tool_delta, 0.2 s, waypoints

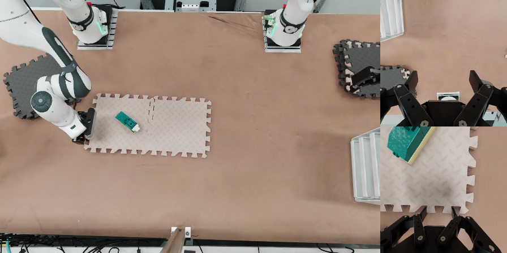R -495 1024 321, -1 100 0, -3 0 -100, 73. L 507 598 314, -1 100 3, -100 -1 6, 88. Camera 1041, -1 95 32, 100 1 0

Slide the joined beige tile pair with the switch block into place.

R503516510500501499460
